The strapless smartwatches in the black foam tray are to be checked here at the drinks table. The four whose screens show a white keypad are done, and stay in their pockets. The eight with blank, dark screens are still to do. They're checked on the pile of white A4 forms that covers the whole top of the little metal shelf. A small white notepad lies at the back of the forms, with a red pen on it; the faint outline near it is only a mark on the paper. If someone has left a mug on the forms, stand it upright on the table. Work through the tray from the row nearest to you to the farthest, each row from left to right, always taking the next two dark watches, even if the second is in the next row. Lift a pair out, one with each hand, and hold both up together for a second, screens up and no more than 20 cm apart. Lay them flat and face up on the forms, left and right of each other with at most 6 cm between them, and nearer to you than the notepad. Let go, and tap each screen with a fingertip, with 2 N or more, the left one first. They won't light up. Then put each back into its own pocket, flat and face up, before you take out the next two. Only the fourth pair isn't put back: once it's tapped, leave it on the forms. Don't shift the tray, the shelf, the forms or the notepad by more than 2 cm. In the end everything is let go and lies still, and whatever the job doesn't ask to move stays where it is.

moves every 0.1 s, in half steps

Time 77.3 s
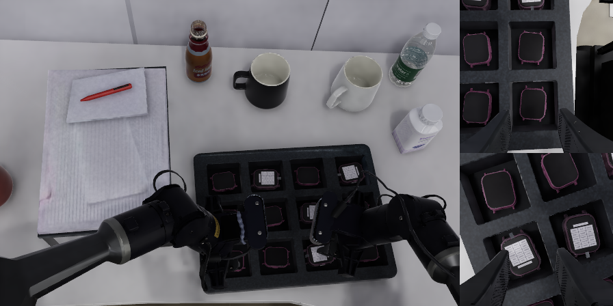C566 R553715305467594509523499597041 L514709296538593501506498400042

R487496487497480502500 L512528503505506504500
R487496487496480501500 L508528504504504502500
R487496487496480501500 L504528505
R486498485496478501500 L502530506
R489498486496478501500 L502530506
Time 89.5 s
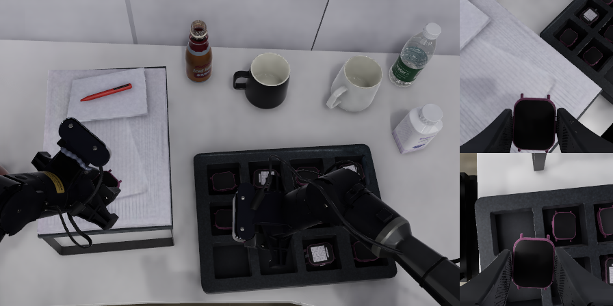C566 R517701305459591502503499600038 L462679315534585541575502434038

R438446528499514506490 L486506498
R457460520500510503490 L492506496
R456460521500510503490 L492508496496500498490
R450456523501512504490 L490506497
R438448528502514506490 L489506499
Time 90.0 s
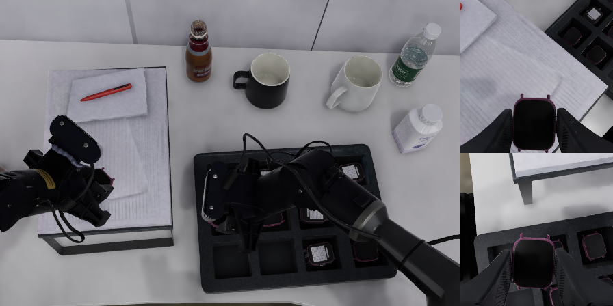C566 R506694309456590504510501600038 L460679316533585541576502435038

R456460521502512503490 L492508496
R453460521502512503490 L493508498
R451460522501512504490 L493506498499500498490
R445456524502512506490 L492506496
R457462520502510506490 L492508496
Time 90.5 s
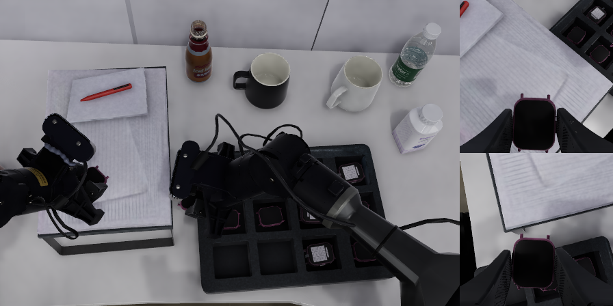C566 R494687314453588507517501599038 L458678317533584542576502435038

R465466517504510505490 L495508496
R472470516502508503490 L496508495
R475472514502508503490 L499508496
R480474513502506503490 L499510496
R486478511504506502490 L499510496
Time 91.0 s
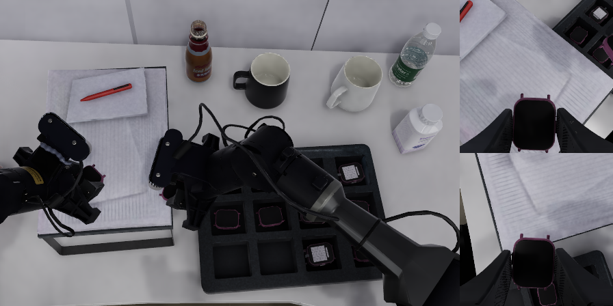C566 R488684316451586509521501598038 L456678317533584542576503435038

R487478510504504502490 L499508496
R489480511504504502490 L501508494
R489480511503506500490 L501508494
R489480511501506502490 L501508494
R493482508 L501508494
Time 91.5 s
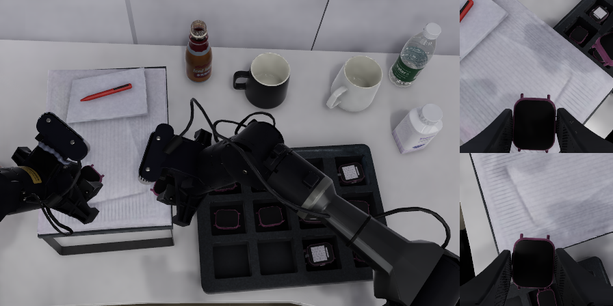C566 R484682317450586511523501597038 L456679317534584542576502435038

R499484506 L501508494
R502486503 L500506497
R502486503 L499504498
R504486505
R504486505
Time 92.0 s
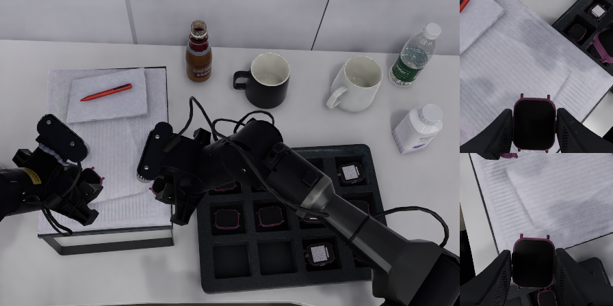C566 R484681317450586511524502597038 L456679316534585541576501435038

R502488503
R502492503
R501494502
R501496502
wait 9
R484508502501496502490 L497508502502508499490
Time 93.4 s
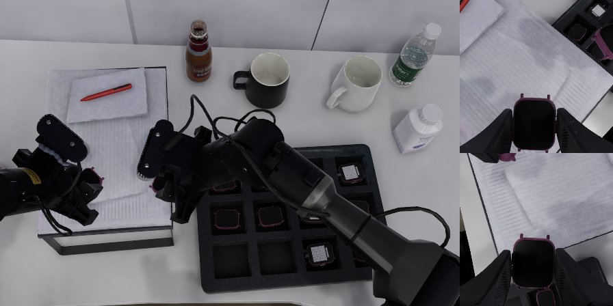C566 R484680318450586512524501597038 L456680317534585541575501434038

R466514506502490503490 L494518505502516499490
R450526508502486506490 L490526507503522498490
R440534508502486506490 L490530507503524498490
R452528504500490507490 L493524508503518498490
R457524503500490507490 L496526508502516499490
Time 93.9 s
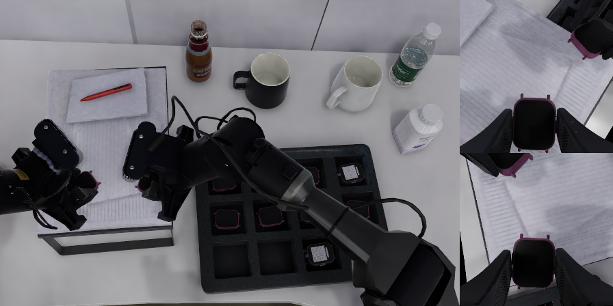C566 R478685319448585509518500598038 L454684317541583537566501425038

R462522504500492507490 L496526508502514499490
R464524502500492507490 L496528508502512499490
R473518501501494504490 L498520507502508499490
R480518500 L499518508
R484518499 L499518508
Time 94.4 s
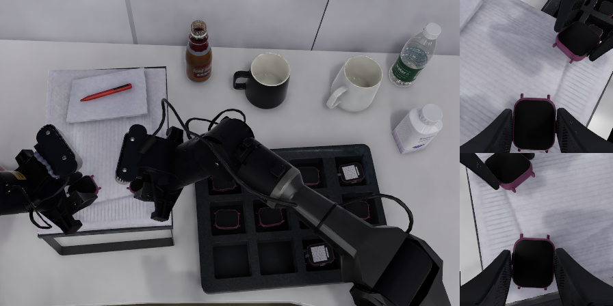C566 R474688320446584508514499599038 L453688317544583535560501420038

R487522500 L499520508
R489526499 L499520508
R490532497 L499520508
R492532496 L497520510
R492528496 L497516510
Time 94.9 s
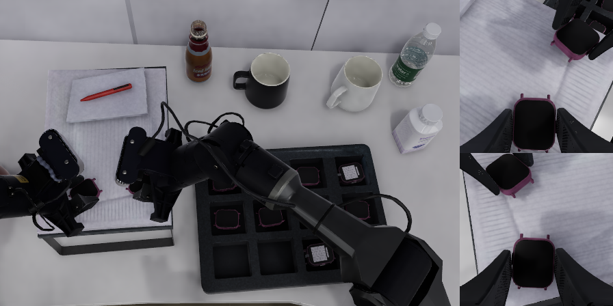C566 R474690320446583509513498599038 L453691317545583535560501420038

R492522496 L499510508
R492516496 L499506508
R492516496 L500504507
R492516496 L500504507
R492516496 L500504507
